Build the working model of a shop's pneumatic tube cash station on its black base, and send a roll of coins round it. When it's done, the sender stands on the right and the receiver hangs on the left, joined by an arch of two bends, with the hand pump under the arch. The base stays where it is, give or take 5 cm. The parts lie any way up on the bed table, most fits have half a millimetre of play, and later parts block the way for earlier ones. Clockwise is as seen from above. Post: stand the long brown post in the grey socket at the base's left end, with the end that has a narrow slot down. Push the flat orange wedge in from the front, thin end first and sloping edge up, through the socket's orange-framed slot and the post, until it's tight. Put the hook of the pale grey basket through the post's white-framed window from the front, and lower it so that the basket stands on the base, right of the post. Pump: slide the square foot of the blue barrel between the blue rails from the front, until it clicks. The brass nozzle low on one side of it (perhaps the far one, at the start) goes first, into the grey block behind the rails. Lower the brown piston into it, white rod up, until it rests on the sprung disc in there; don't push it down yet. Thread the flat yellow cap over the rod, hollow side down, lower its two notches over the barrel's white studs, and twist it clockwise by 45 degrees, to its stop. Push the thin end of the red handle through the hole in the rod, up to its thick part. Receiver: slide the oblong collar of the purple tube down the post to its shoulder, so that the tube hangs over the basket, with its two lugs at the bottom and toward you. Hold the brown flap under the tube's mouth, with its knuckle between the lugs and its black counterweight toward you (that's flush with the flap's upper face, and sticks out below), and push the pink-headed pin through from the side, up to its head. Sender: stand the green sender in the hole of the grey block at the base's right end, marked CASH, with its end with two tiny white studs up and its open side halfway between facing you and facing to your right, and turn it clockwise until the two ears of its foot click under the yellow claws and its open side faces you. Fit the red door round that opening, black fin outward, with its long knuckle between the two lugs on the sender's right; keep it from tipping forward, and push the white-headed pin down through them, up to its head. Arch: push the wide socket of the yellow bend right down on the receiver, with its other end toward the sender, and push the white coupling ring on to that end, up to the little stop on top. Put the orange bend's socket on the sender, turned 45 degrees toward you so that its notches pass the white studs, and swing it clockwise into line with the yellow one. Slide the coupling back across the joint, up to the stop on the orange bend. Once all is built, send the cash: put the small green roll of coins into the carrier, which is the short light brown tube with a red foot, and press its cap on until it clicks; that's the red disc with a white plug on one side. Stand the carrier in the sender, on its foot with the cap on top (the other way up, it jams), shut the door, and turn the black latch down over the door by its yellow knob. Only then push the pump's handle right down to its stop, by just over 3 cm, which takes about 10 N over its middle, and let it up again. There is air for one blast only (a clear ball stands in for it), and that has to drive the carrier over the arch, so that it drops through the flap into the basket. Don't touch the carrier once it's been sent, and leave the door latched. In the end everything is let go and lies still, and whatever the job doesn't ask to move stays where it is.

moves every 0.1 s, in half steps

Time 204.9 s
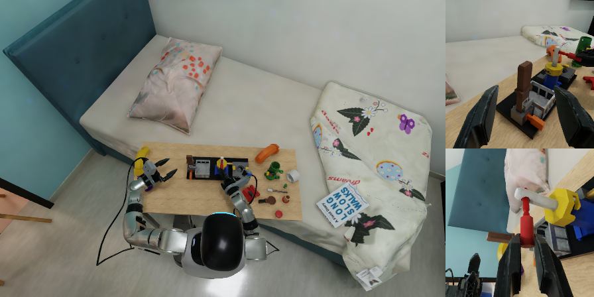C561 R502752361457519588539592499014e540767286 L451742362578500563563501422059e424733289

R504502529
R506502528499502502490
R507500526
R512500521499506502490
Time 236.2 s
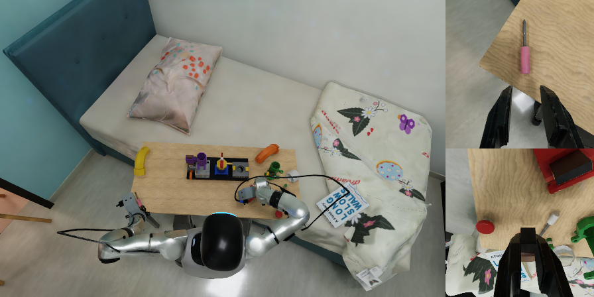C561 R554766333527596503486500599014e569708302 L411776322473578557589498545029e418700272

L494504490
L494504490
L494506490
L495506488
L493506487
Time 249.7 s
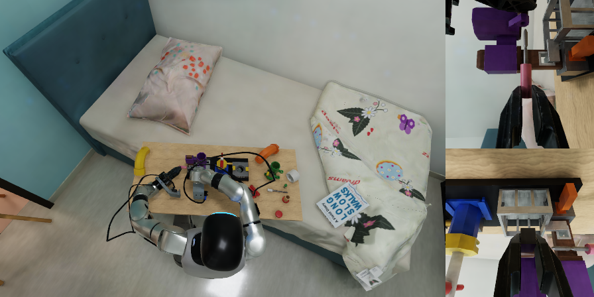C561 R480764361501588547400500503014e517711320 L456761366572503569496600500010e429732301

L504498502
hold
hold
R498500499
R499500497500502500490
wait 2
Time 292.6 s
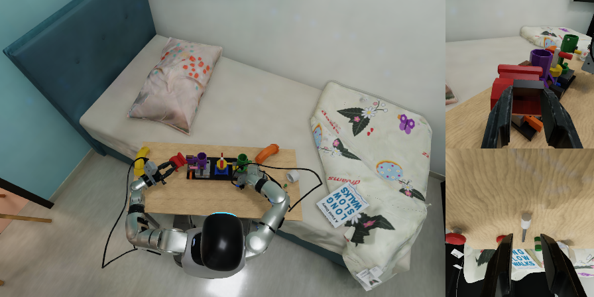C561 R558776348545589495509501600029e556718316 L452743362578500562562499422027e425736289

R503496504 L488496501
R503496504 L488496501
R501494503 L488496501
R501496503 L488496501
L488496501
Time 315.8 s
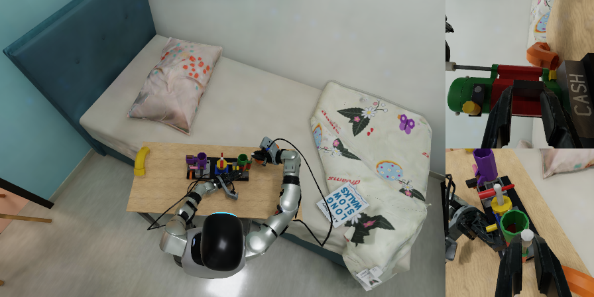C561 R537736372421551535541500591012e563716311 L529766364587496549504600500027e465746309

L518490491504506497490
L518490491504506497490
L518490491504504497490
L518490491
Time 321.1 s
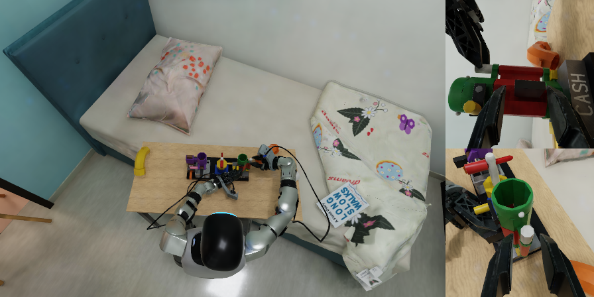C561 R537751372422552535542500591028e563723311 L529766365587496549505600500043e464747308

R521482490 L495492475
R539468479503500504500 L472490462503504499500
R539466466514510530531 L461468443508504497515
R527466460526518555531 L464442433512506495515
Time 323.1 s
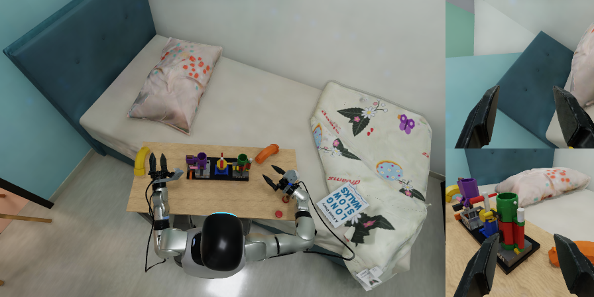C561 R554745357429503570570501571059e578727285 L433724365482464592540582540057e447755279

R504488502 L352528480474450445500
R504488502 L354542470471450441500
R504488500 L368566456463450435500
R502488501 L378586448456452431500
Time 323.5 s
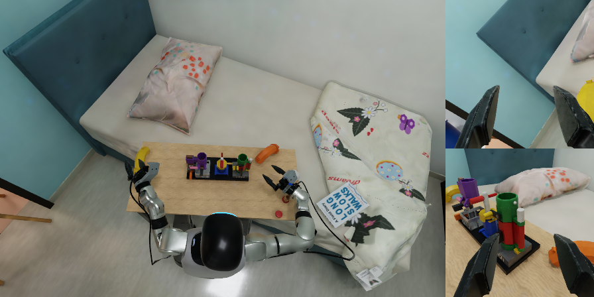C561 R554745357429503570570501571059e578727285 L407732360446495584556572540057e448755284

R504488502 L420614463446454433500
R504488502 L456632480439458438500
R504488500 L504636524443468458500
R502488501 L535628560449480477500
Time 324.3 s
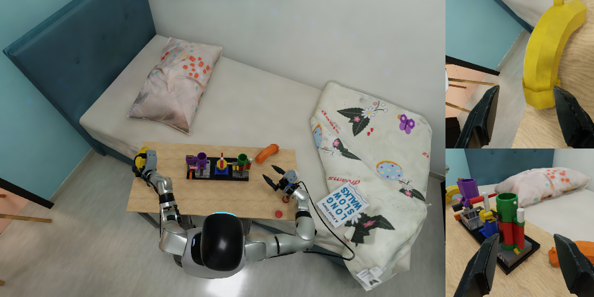C561 R554745357429503570570501571059e578727285 L405767369434552554572564527057e452748304

R504488502 L521514529496504504500
R504488502 L518502518498504504500
R504488500 L516492513500506504500
R504488502 L515490514502506505500
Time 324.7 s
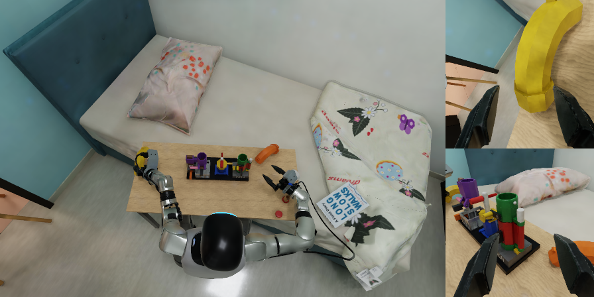C561 R554745357429503570570501571059e578727285 L405769370434553553572564526057e453748306

R504488502 L515490514502506505500
R504488502 L515490514502506505500
R502488501 L516490513500506504500
R502488501 L516490513500506504500
R504488502 L516490513500506504500
R504488500 L514490512500504504500
R504488500 L514490512500504504500
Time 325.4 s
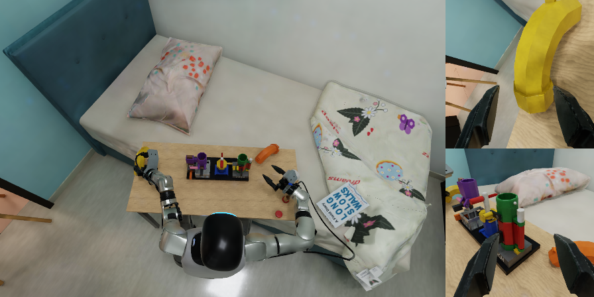C561 R554744357429503570570501571059e578727285 L406769370434553553572564526057e453748306

R504488502 L514488512500504504500
R504490502 L516488513502506505500
R504490500 L516488513502506505500
R502488501 L518486513500506504500
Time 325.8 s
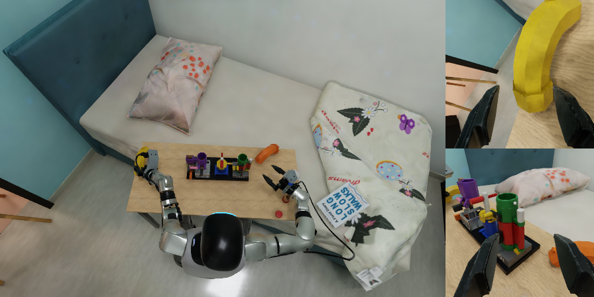C561 R554744357429503570570501571059e578727285 L406769370434553553573564526057e453748306

R502488501 L522488513499508506500
R504490500 L521488513499508506500
R504490500 L518484513501508507500
R504490500 L514486512499506506500
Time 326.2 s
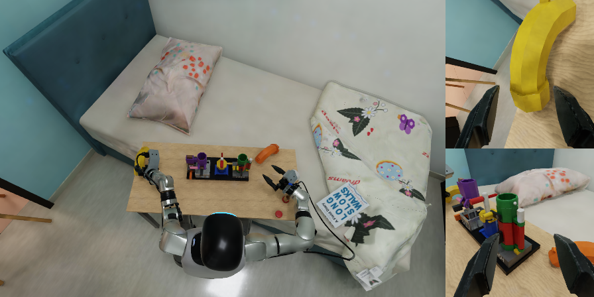C561 R554744357429503570570501571059e578727285 L407769370435554553573563525057e453748306

R504488502 L513486511499504506500
R504488502 L511488510499504506500
R504492502 L512486513501504507500
R502492501 L512484513501506507500
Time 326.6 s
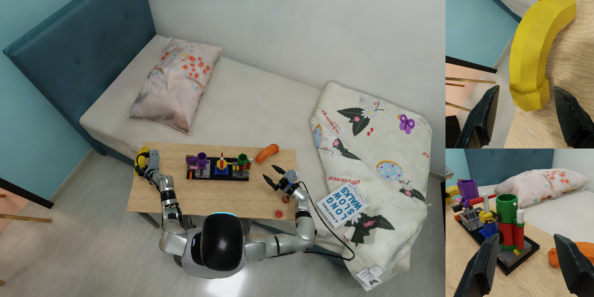C561 R554744357429502570570501571059e578727284 L407770370435555553573563525057e453748306

R502492501 L512484513501506507500
R502492501 L513484513502506505500
R503492499 L512484513503504508500
R503492499 L512484513503504508500
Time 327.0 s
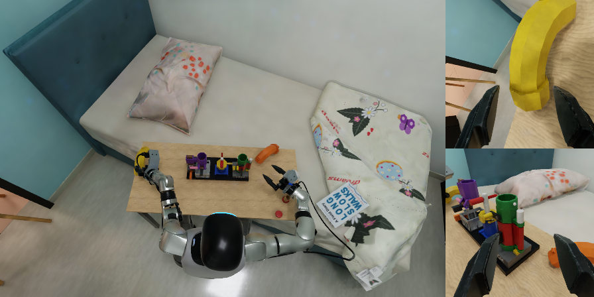C561 R554744357429502570570501571059e578727284 L407770370435554553573564525057e453748306

R502492501 L512484513501506507500
R502492501 L513486513502506505500
R502492501 L514486512502506505500
R502492501 L513486511502504505500
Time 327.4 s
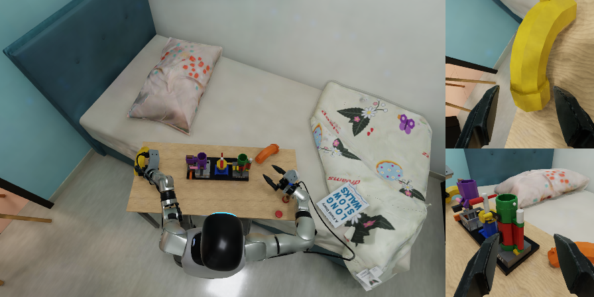C561 R554744357429502570570501571059e578727284 L407769370435554553573564525057e453748306

R502492501 L513486513501506507500
R502492501 L514488512501506507500
R502494501 L514488512501506507500
R502496501 L513486511502504505500
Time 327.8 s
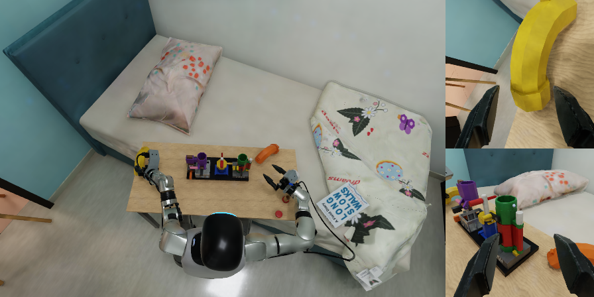C561 R554743357429502570570501571059e578727284 L407770370435554553573564525057e453747306

L514486512502504505500
L514486512502504505500
L506492532500508509500
L500496554501512512500
L505500547500512509500
L509498527501508507500
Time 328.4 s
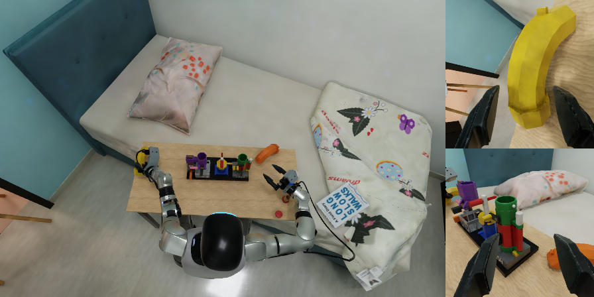C561 R554743357429501570571501571059e578727284 L405771375435553554572566523057e452745309

L513490515501506507500
L513484515501506507500
L513484513502506505500
L513484513502506505500
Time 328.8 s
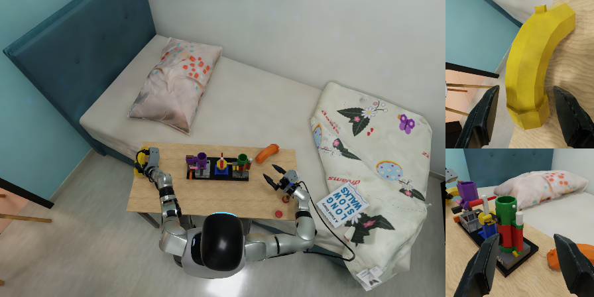C561 R554743357429501570570501571059e578727284 L405771375435552555572566523057e452745309

L513482515502504505500
L513486513501504507500
L512486513501504507500
L512484513501506507500
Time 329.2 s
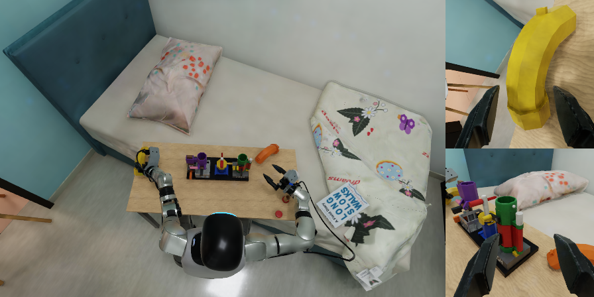C561 R554743357429501570570501571059e578727284 L405771375434552554571566523057e452745309

L513486513502506505500
L513486513502506505500
L512486513502506505500
L512486513501506507500
L513486513501506507500
L506490519502506505500
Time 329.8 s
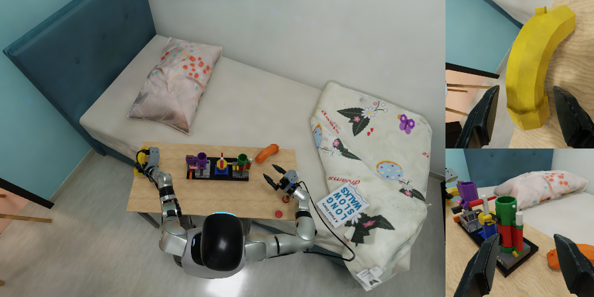C561 R554743357429501570570501571059e578727284 L405771375434552555572566523057e452744309

L496496525502504505500
L494502530500506504500
L494504530500506504500
L501500525501506507460
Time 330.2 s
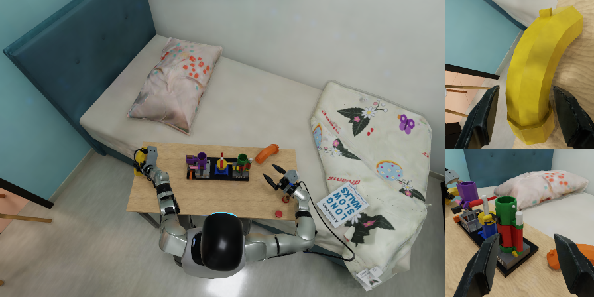C561 R554743357429501570570501571059e578727284 L402773377434552554572566523051e450741312

L508494520502506505460
L511488514502506505460
L513486515500506504460
L513486515499506506460
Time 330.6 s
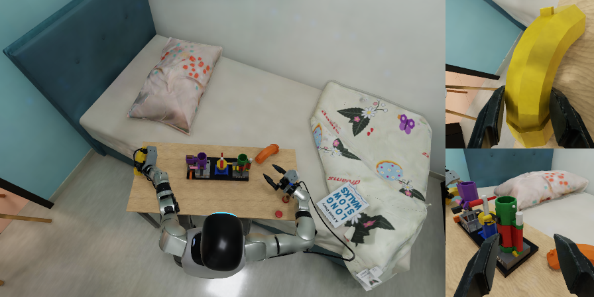C561 R554743357429501570570501571059e578727284 L401774378434552554571566523043e450741312

L513486513499506506460
L513486513502506505490
L512486513502506505490
L512488513502506505490
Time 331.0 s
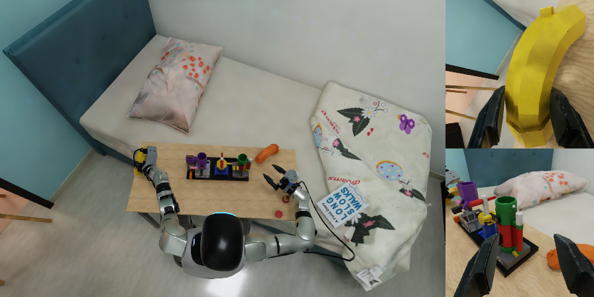C561 R554743357429501570570501571059e578727284 L401774378434552555572566524043e450741312

L513486515499506506490
L513486515499506506490
L513488513499506506490
L512486513501506507490
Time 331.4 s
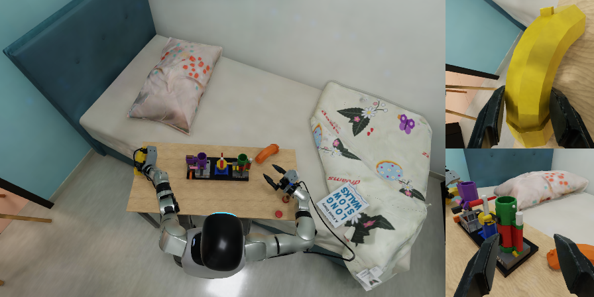C561 R554743357429501570570501571059e578727284 L401774378434552554572566523043e450741312

L512486513502506505490
L513486513502506505490
L513488513499506506490
L513488515499506506490
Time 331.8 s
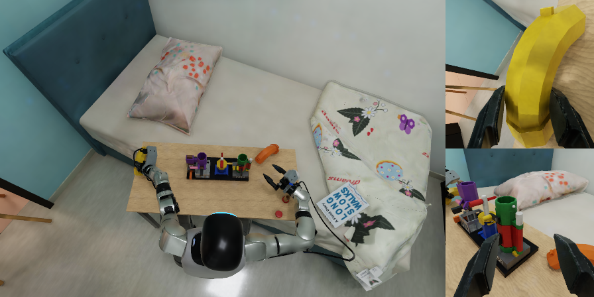C561 R554743357429501570570501571059e578727284 L401774378434552555572566524043e450741312

L512488513499506506490
L513488513499506506490
L512486513501506507490
L512486513501506507490
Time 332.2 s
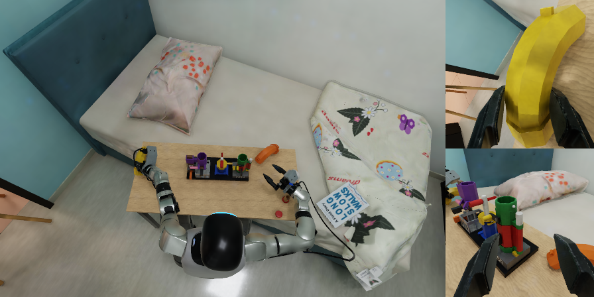C561 R554743357429501570570501571059e578727284 L401774378434552555572566524043e450741312

L508460506501504503490
L504432502503502499490
L530394506513512496490
L559370516523522494490
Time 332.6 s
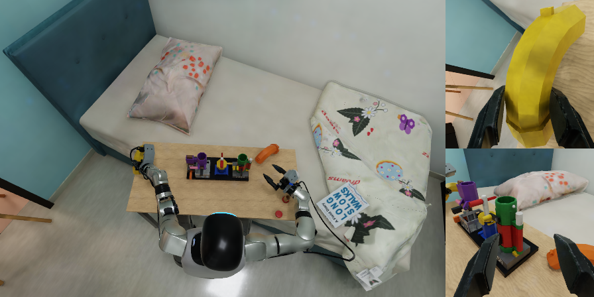C561 R554743357429501570570501571059e578727284 L403765377439555558577560524043e449742311

L600364519532542489490
L629370520537556485490
L646380512538568483490
L656388511538572481490
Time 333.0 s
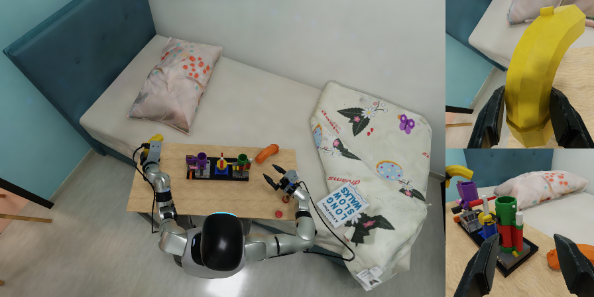C561 R554743357429501570570501571059e578727284 L422745378468546583589546509043e448746306

L663400505539578479490
L663406501538578479490
L667412496538584479490
L667418492538584477490
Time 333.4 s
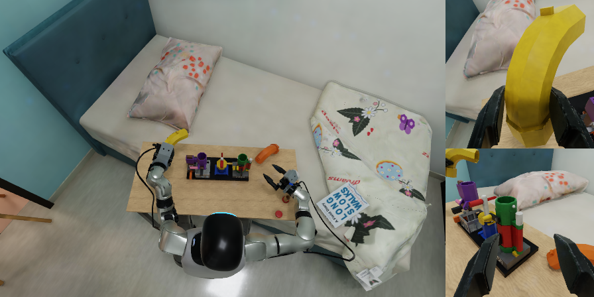C561 R554743357429501570570501571059e578727284 L448731378515528595591533476043e450747305

L672426487537588476490
L674430484537590476490
L656462479529586479490
L640492474521580479490
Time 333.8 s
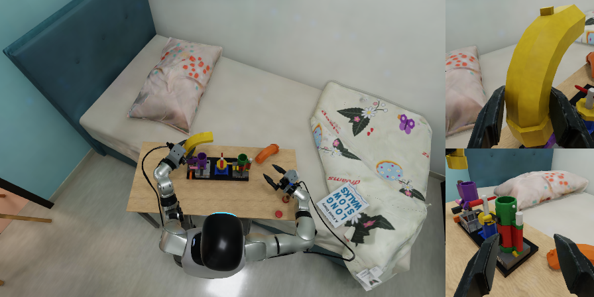C561 R554743357429501570570501571059e578727284 L473723376562506578574527439043e455748306

L593522479513552488490
L559536485507530495490
L534526490504514500490
L528508494504510500490
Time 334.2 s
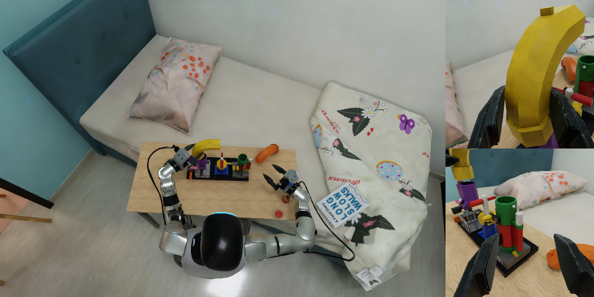C561 R554743357429501570570501571059e578727284 L480728374573500568566526429043e457750304

L527494496504508500490
L525496495502508501490
L525496495502508501490
L525494495502508501490
L525494495502506501490
L523494494504506502490
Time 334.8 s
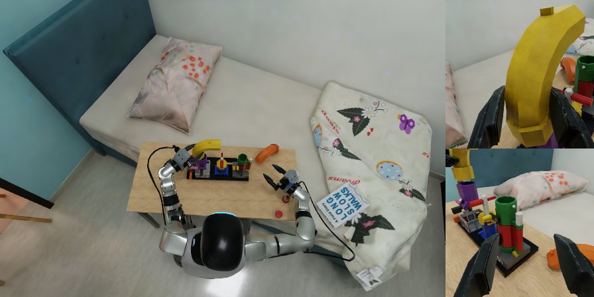C561 R554743357429501570570501571059e578727284 L480728374573500568566526429043e457750304

L523494494504506502490
L522494496502506501490
L522494496502506501490
L522494496502506501490
L524494496504508502490
L531494495503508504490
L538494495504508504490
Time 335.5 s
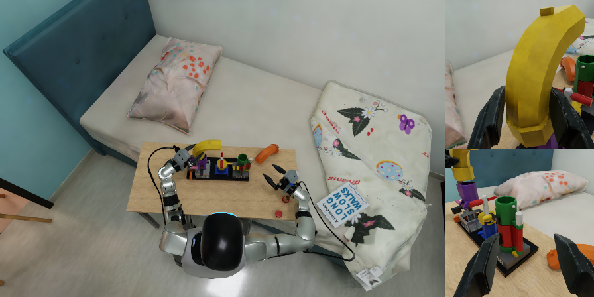C561 R554743357429501570570501571059e578727284 L481729374574500568565526429043e457750304

L544492493505506507490
L544492493505506507490
L537496494504506504490
L530500495503506504490
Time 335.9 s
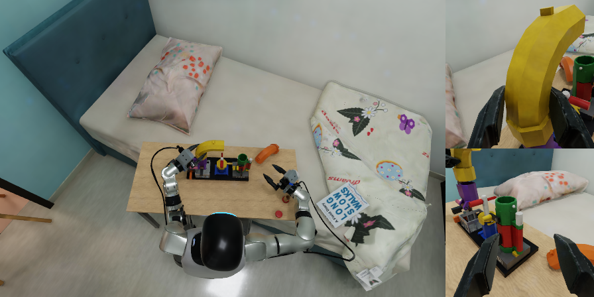C561 R554743357429501570570500571059e578727284 L484728374574501567564529429043e458750303

L525502495503506504490
L522504496501506503490
L522506496502506501490
L522506496502506501490
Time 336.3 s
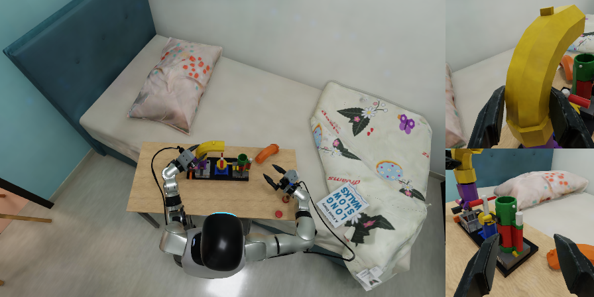C561 R554743357429501570570500571059e578727284 L484730374574501567564529429043e458751303

L523502494502506501490
L523496494502506501490
L523496494502506501490
L522494496504506502490
L522494496504506502490
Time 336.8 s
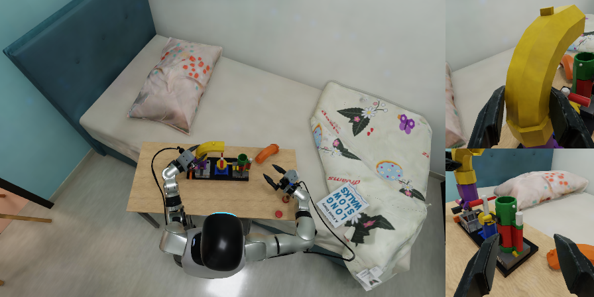C561 R554743357429501570570500571059e578727284 L484730374574501567564529429043e458751303

L523494494502506501490
L523494494502506501490
L523494494502506501490
L522496496502506501490
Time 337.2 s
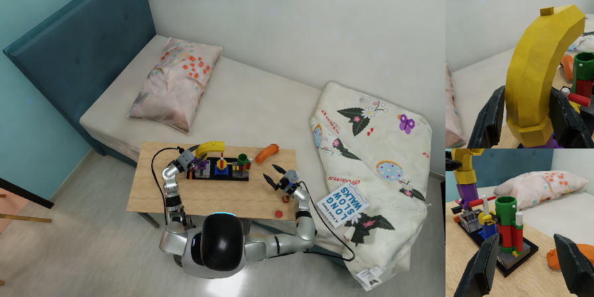C561 R554743357429501570570500571059e578727284 L484730374574501567564529429043e458751303

L522496496502506501490
L522496496502506501490
L523496494502506501490
L523496494504506502490
L518494496
L515494496
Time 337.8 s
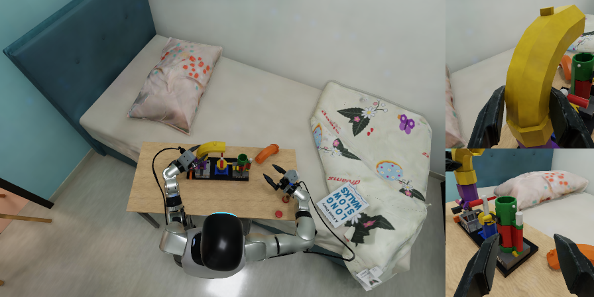C561 R554743357429501570570500571059e578727284 L485730374575501567563529428043e458751303

L515496496
L515496496
L515496496
L515496496
L515496496
L510496498
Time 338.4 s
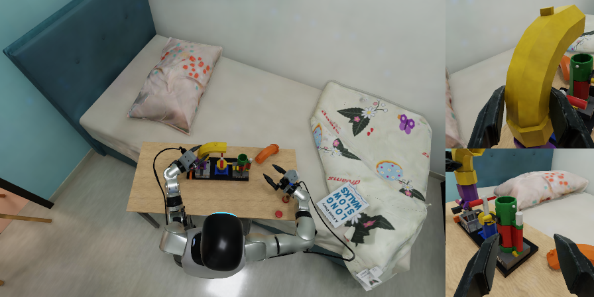C561 R554743357429501570570500571059e578727284 L486730373575501566563530428043e459751303

L505496498
L504496500
L503496499
L503496499
L503496499
hold
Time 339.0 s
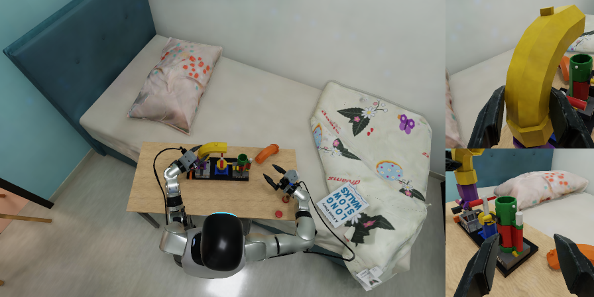C561 R554743357429501570570500571059e578727284 L486730373575501566562530428043e459751303

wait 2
L495500502498500499490
L490502502498498499490
L486504502498496499490
L479504503499494497490
L483504503
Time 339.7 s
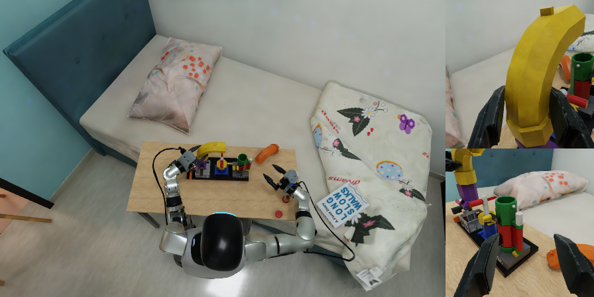C561 R554743357429501570570500571059e578727284 L485730373574501567564530429043e458751302

L488502501
L494502499
L496502500
L496500500
L496500500
L496500500
L496500500
L496500500
hold
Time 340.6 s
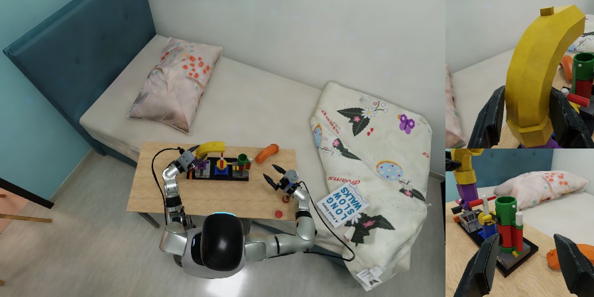C561 R554743357429501570570500571059e578727284 L484730373574501567564529429043e458751302

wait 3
L500504500
L500506500
L500508500
L502508501
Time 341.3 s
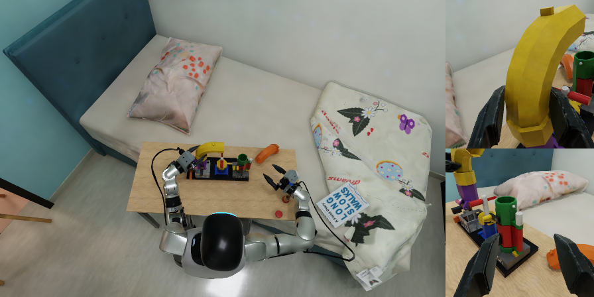C561 R554743357429501570570500571059e578727284 L483731373574501568564529429043e458751302

L502508501
L503508499498502499490
L503510499496500500490
L503512499
